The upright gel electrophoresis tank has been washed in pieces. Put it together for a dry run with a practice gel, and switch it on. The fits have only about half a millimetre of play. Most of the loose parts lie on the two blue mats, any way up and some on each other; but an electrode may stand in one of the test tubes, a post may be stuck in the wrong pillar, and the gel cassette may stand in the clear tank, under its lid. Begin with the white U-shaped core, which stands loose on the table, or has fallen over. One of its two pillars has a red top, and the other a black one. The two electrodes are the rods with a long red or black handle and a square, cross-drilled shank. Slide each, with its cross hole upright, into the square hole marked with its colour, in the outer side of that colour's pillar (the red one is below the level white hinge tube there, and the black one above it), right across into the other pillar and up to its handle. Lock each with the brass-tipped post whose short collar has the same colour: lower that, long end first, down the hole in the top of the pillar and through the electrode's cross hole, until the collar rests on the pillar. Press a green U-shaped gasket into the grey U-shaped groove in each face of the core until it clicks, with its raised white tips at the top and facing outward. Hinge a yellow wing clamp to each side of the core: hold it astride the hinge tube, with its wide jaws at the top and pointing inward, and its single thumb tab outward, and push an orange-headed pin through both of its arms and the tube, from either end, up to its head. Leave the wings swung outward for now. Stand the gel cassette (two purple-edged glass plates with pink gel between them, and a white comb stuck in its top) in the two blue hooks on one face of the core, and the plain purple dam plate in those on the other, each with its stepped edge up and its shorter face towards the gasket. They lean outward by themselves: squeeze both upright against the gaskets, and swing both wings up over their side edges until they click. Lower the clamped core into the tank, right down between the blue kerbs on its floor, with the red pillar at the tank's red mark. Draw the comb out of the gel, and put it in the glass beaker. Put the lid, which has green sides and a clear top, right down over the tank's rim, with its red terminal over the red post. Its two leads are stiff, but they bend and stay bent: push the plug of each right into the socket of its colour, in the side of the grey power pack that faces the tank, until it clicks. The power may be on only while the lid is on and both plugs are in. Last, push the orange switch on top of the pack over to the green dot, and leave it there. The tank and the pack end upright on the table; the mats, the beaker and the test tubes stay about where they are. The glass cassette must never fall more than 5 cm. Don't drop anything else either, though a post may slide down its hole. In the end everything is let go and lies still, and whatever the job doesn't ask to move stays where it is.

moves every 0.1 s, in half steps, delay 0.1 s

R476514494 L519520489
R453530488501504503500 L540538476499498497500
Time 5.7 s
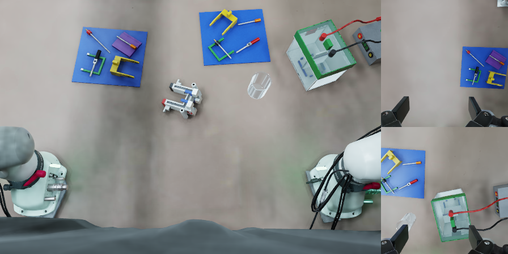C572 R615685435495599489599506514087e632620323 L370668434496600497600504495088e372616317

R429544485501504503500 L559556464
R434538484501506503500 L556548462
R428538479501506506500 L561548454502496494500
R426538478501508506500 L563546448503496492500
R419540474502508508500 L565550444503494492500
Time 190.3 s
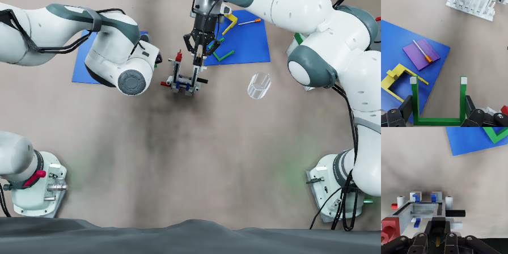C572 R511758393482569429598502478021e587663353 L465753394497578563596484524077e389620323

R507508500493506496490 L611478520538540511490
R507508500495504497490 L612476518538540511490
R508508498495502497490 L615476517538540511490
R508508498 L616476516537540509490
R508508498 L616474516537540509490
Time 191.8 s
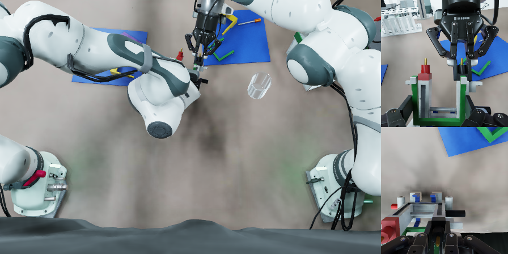C572 R512759393481566427597500475021e588665355 L500756386518559579597503475077e405633338

R504504498 L519486515514500490490
R504504498 L518490512512502489490
R504504498 L518496509511502490490
R503504499 L515498510509502489490
R503504499 L515496510509500489490
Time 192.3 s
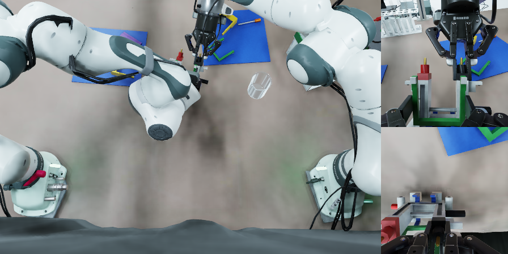C572 R512759393481565427597500475021e588665355 L500757385518557580597503475077e406633339

R503504502 L515496510508500491490
R503504502 L515494510508500491490
R503504502 L515494510508500491490
R503504502 L515494510508500491490
R503504502 L512494510507500493490
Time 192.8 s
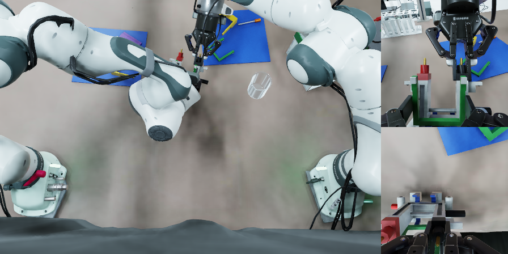C572 R512759393481565427597499475021e588665355 L500757386519556581597503476077e406634339

R503504502 L511492509504500493490
R503504502 L510488511505500496490
R503504502 L507484512
R503504502 L503486509
R503504502 L501490506
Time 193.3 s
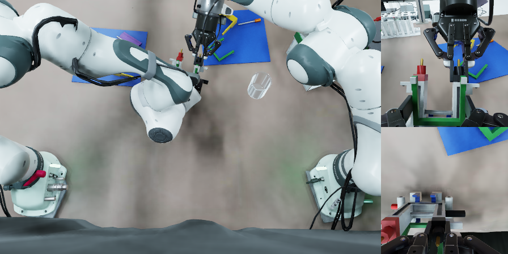C572 R512759393481565427597499475021e588665355 L502757386521554582597500476077e407635340

R503504502 L498494503
R503504502 L497496501
R503504502 L497496501
R503504502 L497496501
R503504502 L497496501
R503504502 L497496501
R503504502 L497496501
R503504502 L497496501
R503504502 L497496501
R503504502 L497496501
R503504502 L497496501
R503504502 L494506494502502501490
R503504502 L492512490
R503504502 L492518487502504501490
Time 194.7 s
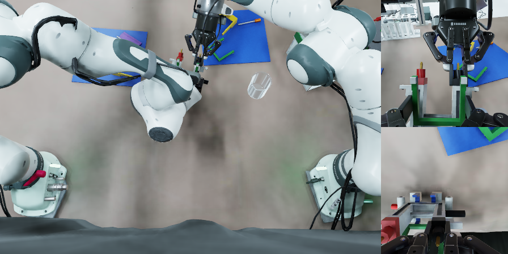C572 R512759393481565427597499475021e588665355 L502757387521553582597500475077e407635340

R503504502 L490520486
R503504502 L491524485499500502490
R503504502 L491524485496498502490
R503504502 L493524488491496503490
R503504502 L492524490484494506490
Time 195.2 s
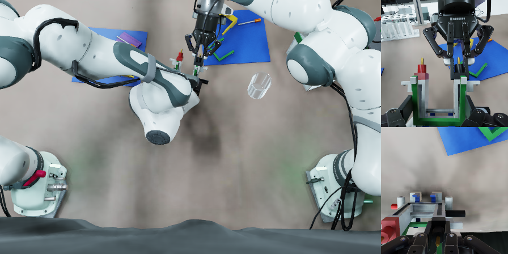C572 R512759393481565427597499475021e588665355 L501758385522552582596502473077e408635340

R503504502 L491526492477494509490
R503504502 L488528492474492511490
R503504502 L492520497477492509490
R503504502 L497514498482492505490
R503504502 L499510494486494503490
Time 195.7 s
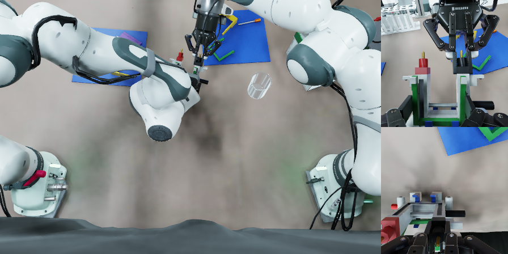C572 R512759393481565427597499475021e588665355 L500761385518558579596505474077e407635340

R503504502 L499510490487494501490
R503504502 L499512487489496502490
R503504502 L499510490490496501490
R503504502 L500510493492496502490
R503504502 L499508497493496500490
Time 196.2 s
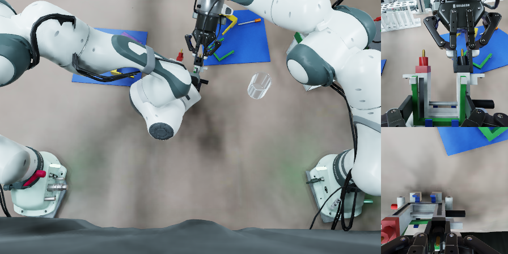C572 R512759393481565427597499475021e588665355 L499761384517561577597505475077e406635340

R503502502 L501508498
R503502502 L502508497
R503502502 L502508497
R503502502 L502508497
R503502502 L503506499
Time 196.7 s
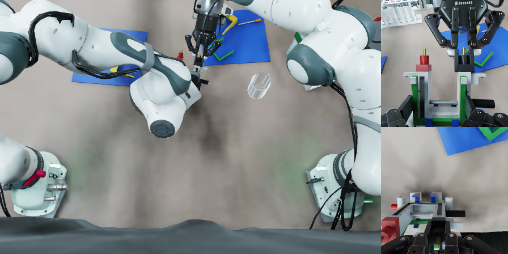C572 R512759393481565427597499475021e588665355 L499761384516563576597504476077e406635341

R503502502
R503502502
R503502502 L501498503
R503502502 L498496503
R503502502 L498496503
